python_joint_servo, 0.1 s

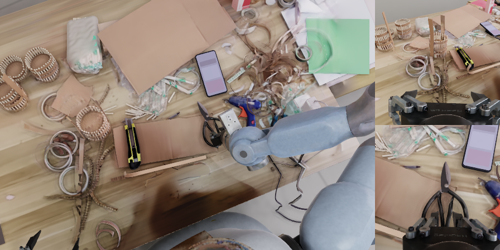R joints -3 29 -78 113 105 -3 49, 376 -242 44, 42 1 -91, 3 -100 0, 26. L joints 119 -46 -59 -123 -28 15 32, 295 282 185, 60 -48 -64, -62 -78 1, 103. Camera 106 4 1322, 25 -13 -96, -47 -88 0
right.servo_j([-0.060, 0.502, -1.364, 1.968, 1.834, -0.054, 0.864])
right.gripper.move(0.026)
left.servo_j([2.078, -0.807, -1.022, -2.140, -0.495, 0.269, 0.562])
left.gripper.move(0.103)

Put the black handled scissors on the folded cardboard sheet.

right.servo_j([-0.081, 0.618, -1.325, 1.961, 1.895, 0.036, 0.996])
right.gripper.move(0.000)
